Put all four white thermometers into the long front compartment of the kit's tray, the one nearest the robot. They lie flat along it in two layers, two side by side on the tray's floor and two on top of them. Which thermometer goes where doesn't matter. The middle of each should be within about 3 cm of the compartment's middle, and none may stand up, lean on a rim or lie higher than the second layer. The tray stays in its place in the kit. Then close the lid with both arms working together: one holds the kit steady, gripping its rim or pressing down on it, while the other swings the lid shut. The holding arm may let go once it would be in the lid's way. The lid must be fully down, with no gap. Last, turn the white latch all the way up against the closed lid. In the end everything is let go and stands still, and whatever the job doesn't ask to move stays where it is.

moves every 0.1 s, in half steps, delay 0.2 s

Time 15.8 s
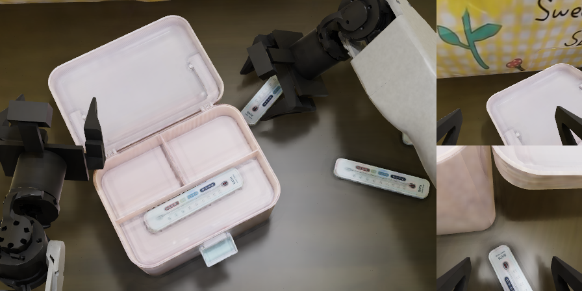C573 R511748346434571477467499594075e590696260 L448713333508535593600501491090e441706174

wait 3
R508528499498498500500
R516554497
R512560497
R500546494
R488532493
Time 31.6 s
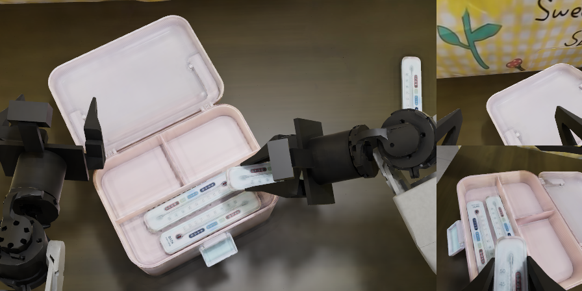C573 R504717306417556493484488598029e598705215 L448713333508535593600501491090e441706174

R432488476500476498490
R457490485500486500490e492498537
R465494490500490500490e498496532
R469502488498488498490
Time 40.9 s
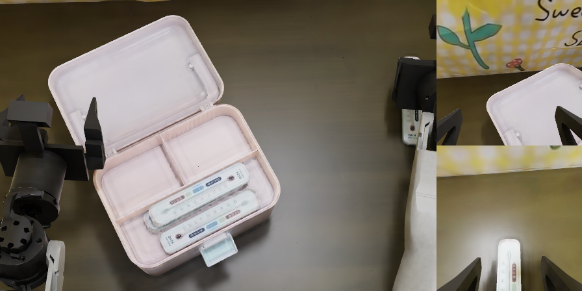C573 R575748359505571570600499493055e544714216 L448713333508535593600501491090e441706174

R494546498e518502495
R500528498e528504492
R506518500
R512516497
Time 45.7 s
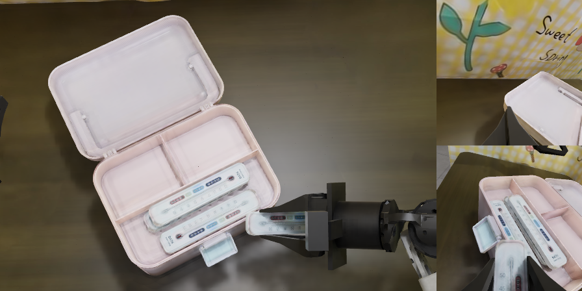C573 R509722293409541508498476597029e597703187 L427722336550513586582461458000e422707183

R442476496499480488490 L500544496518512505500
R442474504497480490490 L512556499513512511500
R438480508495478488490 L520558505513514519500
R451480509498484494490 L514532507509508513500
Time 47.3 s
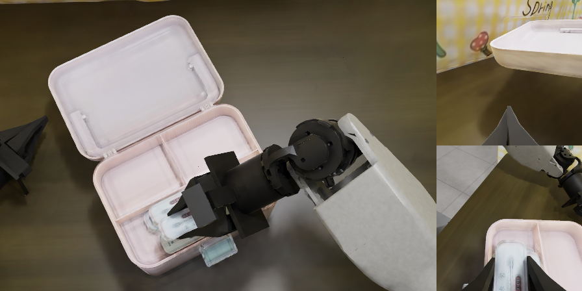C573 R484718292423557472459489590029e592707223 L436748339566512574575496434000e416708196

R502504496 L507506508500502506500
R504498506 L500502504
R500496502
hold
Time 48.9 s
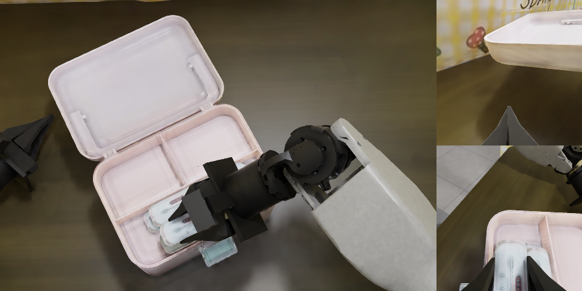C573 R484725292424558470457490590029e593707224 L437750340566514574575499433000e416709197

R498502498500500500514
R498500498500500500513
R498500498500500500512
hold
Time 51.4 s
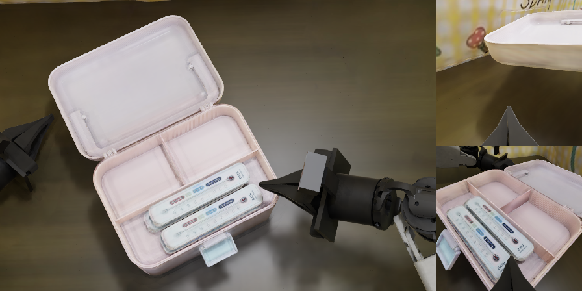C573 R512723306413542526528499596000e596704190 L437750340566514574575499433000e416709198

R500518498
R500518498
R504514500
R506514498
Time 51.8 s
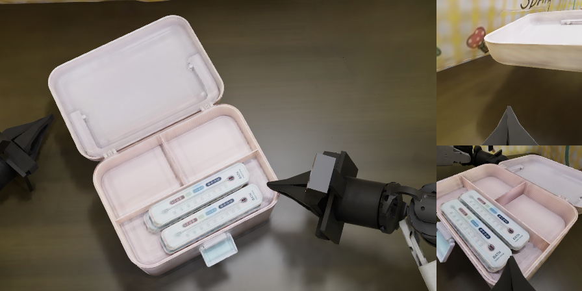C573 R514726306413541528530499595000e596704188 L437750340566514574575499433000e416709198

R508514497
R506512498
R506512498
R504510498
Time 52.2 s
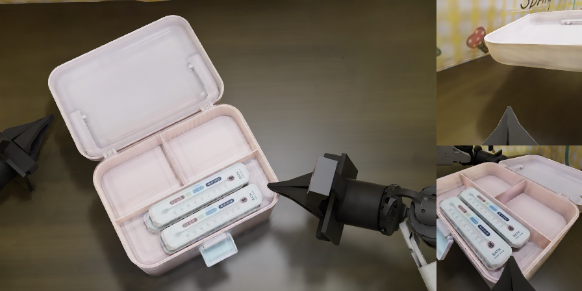C573 R514727306413540528530499595000e596704188 L437750340566514574575499433000e416709198

R504510498
R504510498
R506510500
R504510500
R504510500
R504508500
R504510500 L525494516
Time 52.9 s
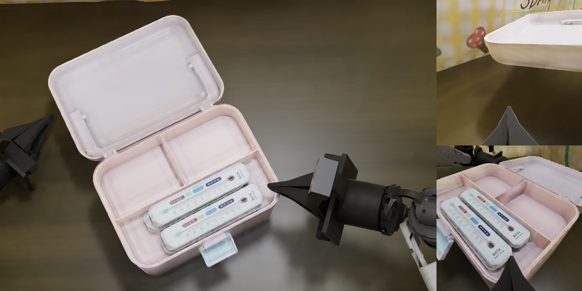C573 R514727306412539528530499595000e596704188 L437750340566514574575499433000e416709198

R506514498 L550490531
R506514498 L548488529
R506512498 L544484525
R504512498 L536488524
R504514498 L517470519
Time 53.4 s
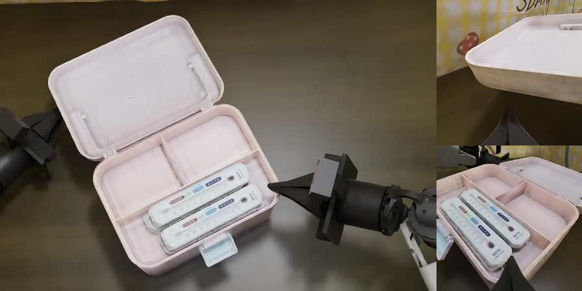C573 R514727306412538528530498595000e596704187 L445748345567514573574500433000e418710201

R504514498 L501450514
R504512498 L492432507500498500500
R504512498 L492422501500498500500
R504512498 L490416497500498502500
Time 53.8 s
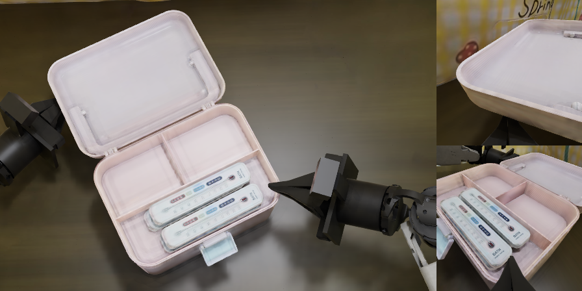C573 R515727306412539528530498595000e596704187 L447743348565516574575499434000e419710202

R504512498 L497426484498498502500
R504512498 L502426476498496502500
R504512498 L506426472
R504512498 L507452480
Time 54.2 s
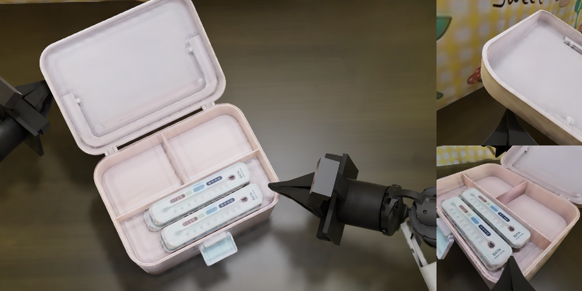C573 R515727306412538528530498595000e596704187 L445727348564518575576500435000e416709199

R504512498 L510456473496498502500
R504512498 L516450463494498504500
R504514498 L523434450496500504500
R504512498 L516462465
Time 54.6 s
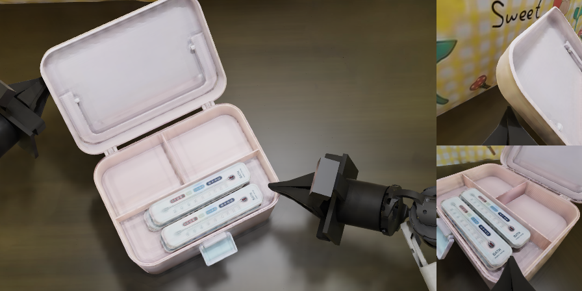C573 R515727306412538528530498595000e596704187 L446717344561521576578500438000e415708194

R504512498 L518470463494498504500
R504512498 L521468451490496507500
R504512498 L530456436490498507500
R504512498 L536468434488500505500
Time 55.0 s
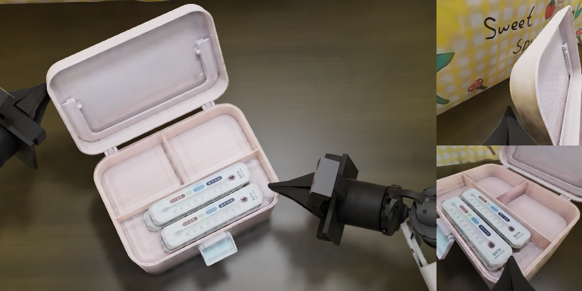C573 R514727306412538528530498595000e596704187 L448708337558526577580501439000e415705187

R504512498 L540474435488500507500
R504512498 L546476437490498507500
R504514498 L550486433490500505500
R502512498 L551496428488500503500
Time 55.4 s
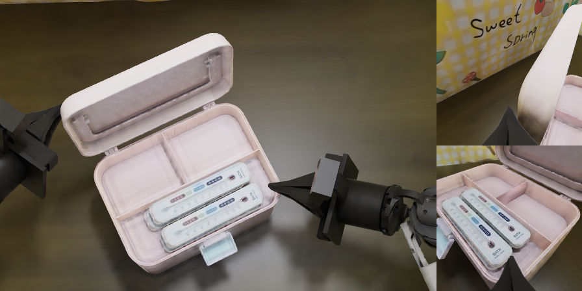C573 R515727306412538528530498595000e596704187 L453701326554535576581502442000e414702177

R502512496 L544502435488500503500
R502512498 L546510437490502503500
R502512498 L544518437492502503500
R502512498 L533516454494502500500
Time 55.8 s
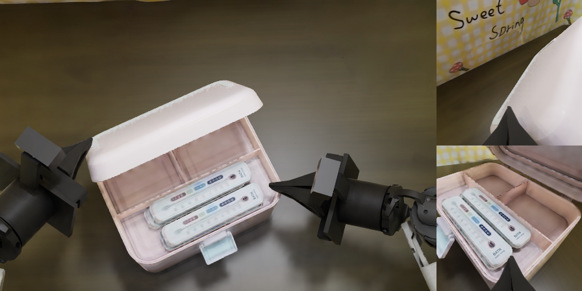C573 R515727306412538528530498595000e596704187 L462700314552542574582502442000e416698168

R504514498 L526520462494500498500
R504512498 L524522466494498500500
R504496498 L524524466
R504480498 L526528464494502500500
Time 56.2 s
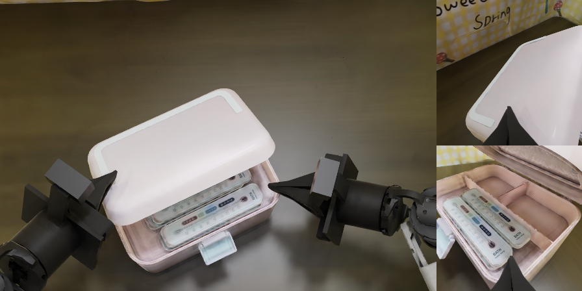C573 R514727306412538528530499595000e596704187 L468704305552546572581501442000e418694161

R531480490 L518528473
R559482482 L515526479496500502500
R567490480 L513524481
R531504460500486506540 L519536479496500502500
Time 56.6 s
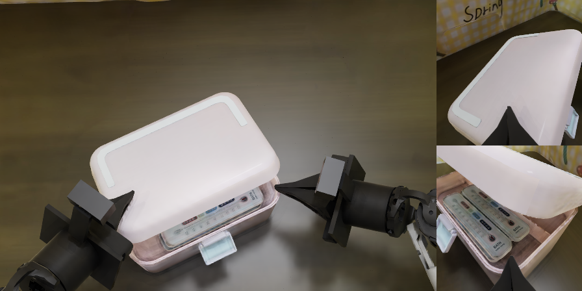C573 R519727306414541529532500595000e597702186 L472708300552548571581500441000e419691156

R498512444503474516540 L521546477494498502500
R478524443503470520540 L521550479492498503500
R476538447501472516535 L517546483494500502500
R482520469501484510522 L509528491
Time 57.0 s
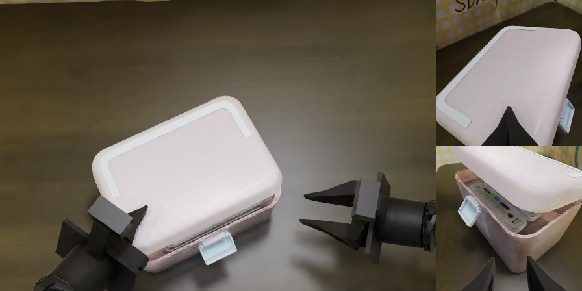C573 R525728297409536519521500598036e603699183 L476714297551550570581500441000e420689154

R485512481503486510509 L504522494
R485508479505484512500 L504520496
R480514475503482512500 L504522494498498500500
R487508485503490508500 L504516494
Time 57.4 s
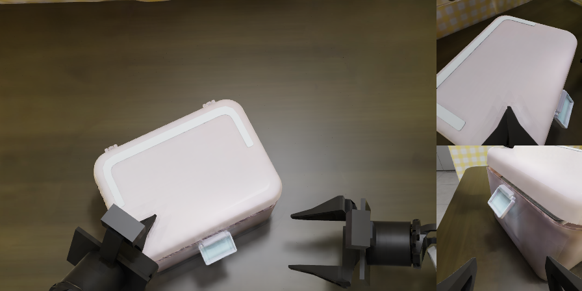C573 R521735289404529506507502600064e603699183 L478720295551552569580500441000e421689153

R486502493503492508500 L499516492e486496501
R482500493503490510500 L499520492e482494501
R482496497503490510500 L497522490
R484496499503494508500 L495524490
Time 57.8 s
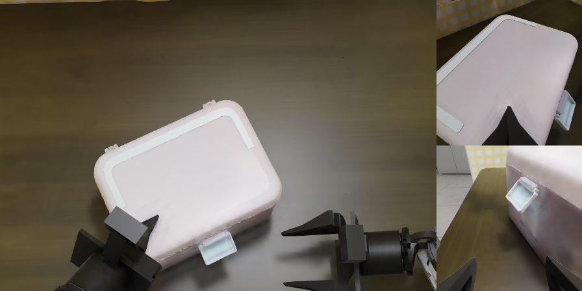C573 R519739284403525498498503600064e602700184 L478721296550551570581501442000e421689153

R488496499504494506500 L497526488494500502500
R486496499504494506500 L495528488492500503500
R486496499502494506500 L495530486492500503500
R488494501502494506500 L495532486492500503500
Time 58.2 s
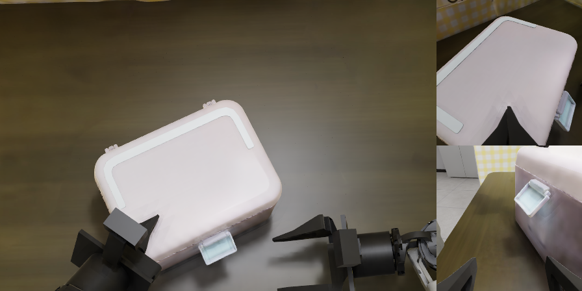C573 R516741282403521493493502600064e600701186 L478721296551549571581501441000e420689153

R492492503502496506500 L495532486492500503500e486494499
R494490506 L493532486492500503500e488494499
R494488506 L495532486492500505500
R496488506 L493532488492498505500
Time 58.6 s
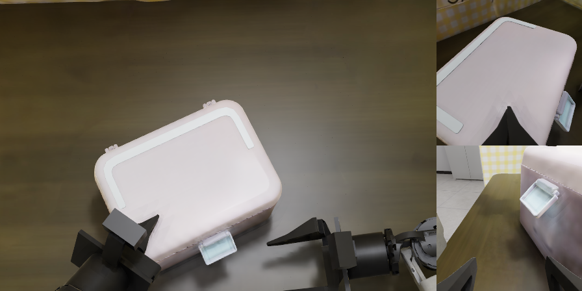C573 R515742281402519490490502599064e600702187 L478721296551549571581501441000e419689153

R496488506 L495532486490500505500
R496492504 L495532486490500505500
R498496502 L493532486490498505500
R498498500 L493532486490498505500
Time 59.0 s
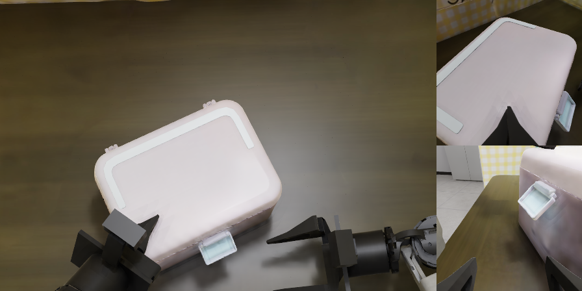C573 R515741282402519490490501599064e599702188 L478721296551548571581501441000e418688153

L495532486490500505500
L495532486490500505500
R470500500500502500500 L493530486490498505500
R440500498500504500500 L493532486490498505500
R440500496 L495532486490500505500
R449494493 L495532486490500505500
R462494499 L493532486490498505500
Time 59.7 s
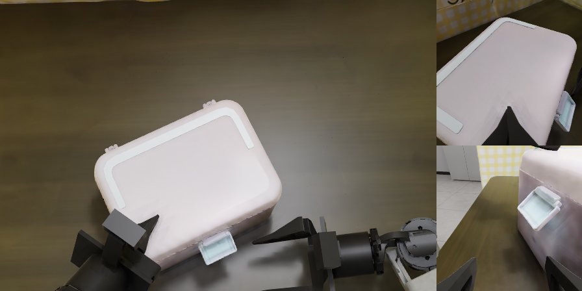C573 R508741281402518490490500600064e596703187 L478721296551548571581501441000e418688153

R480480495 L493532486490498505500
R495466492 L495532486490500505500e484496501
R501454486 L495532486490500505500e480494503
R503454482 L495532486490500505500
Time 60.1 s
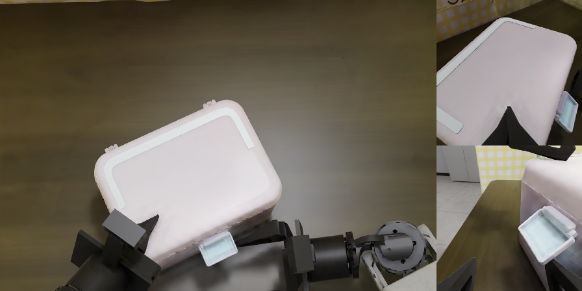C573 R501739280402518490490500600064e593705187 L478721296551548571581501441000e418688153

R499456488 L493532486490500505500
R498460498 L495532486490500503500
R493472512 L495532486490500505500
R491484523 L493532486490498505500
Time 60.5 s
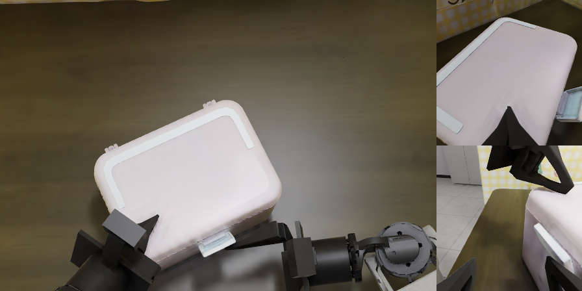C573 R500729278402517490490500600064e595703185 L478721296551548571581501441000e416688154

R495496518 L493532486490498505500
R499500510 L495532486490500505500e482494503
R515496491 L497502492490500505500e480498507
R529492482 L500478496490500505500
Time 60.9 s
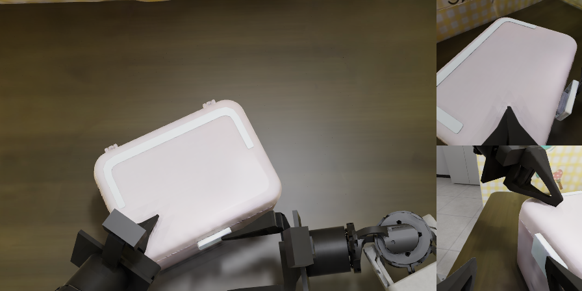C573 R499726281402518490490499599064e595704186 L478721296551548571581501441000e416688154

R531494478 L500468500494500502500
R535494484 L502462504500500498540
R533486490 L502466502500500498540
R532484494 L502474500500500500532e486500507
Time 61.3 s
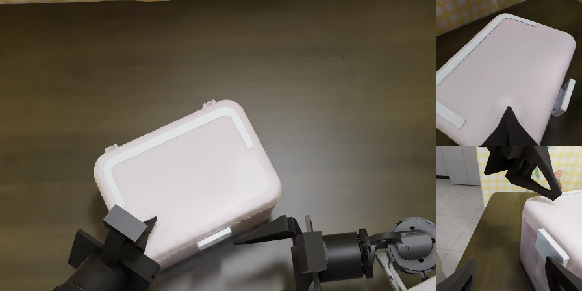C573 R503724279402517491491500600064e598702184 L478718295549554569581500442004e413688155

R528490494 L502478500500500500511e484498507
R522494493 L500484500
R518494495 L500486500
R516494495 L500488500
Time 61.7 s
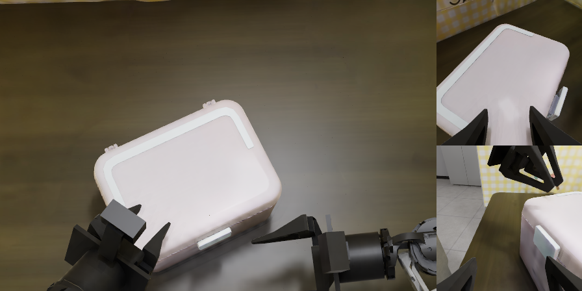C573 R509721279402517492492500600064e601700182 L478713295549554568581500442040e412688156

R516496497 L500486500
R516496495 L500488500
R516496495 L502488500
R510498495 L502494500
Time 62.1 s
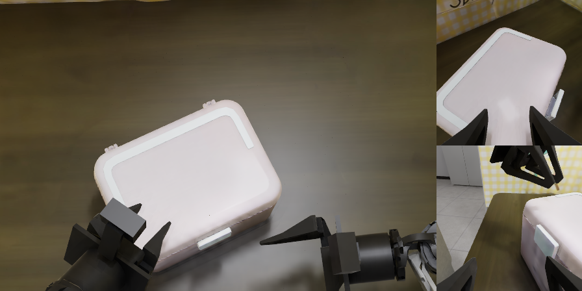C573 R511720278402517492492500600064e603698182 L479711295550554568581500441040e412688156

R506502498 Le488498505
R504502498 Le488498505
hold
R502502498
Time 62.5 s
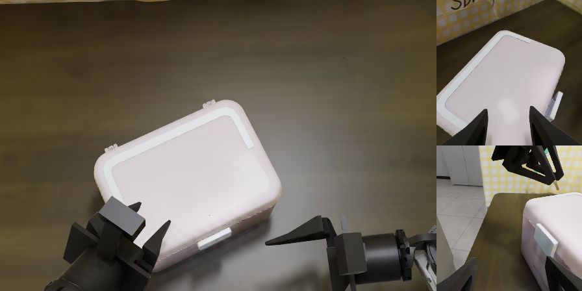C573 R513719278402517492492500600064e604698181 L478710295550553568581500442040e411688157

R502502498
hold
hold
hold
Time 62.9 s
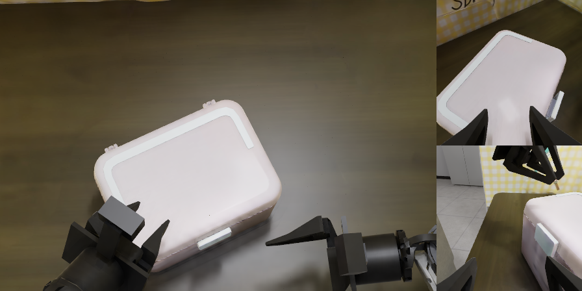C573 R513719278402518492491500600064e604698181 L478710295549554568581500442040e410688157

hold
hold
hold
hold
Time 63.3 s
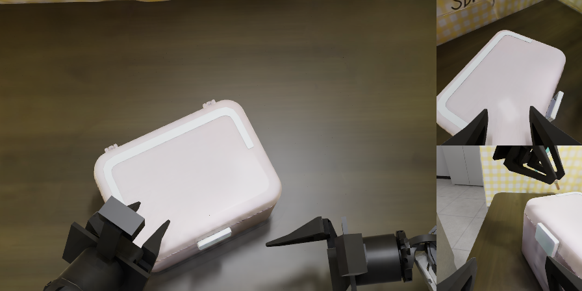C573 R513719278402518492491500600064e604697181 L478710295550554568581500442040e410688157

hold
hold
hold
hold
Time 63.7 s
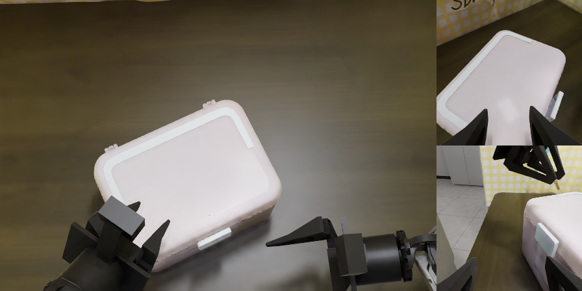C573 R513719278402518492491500600064e604697181 L478710295550554568581500442040e410688157

done
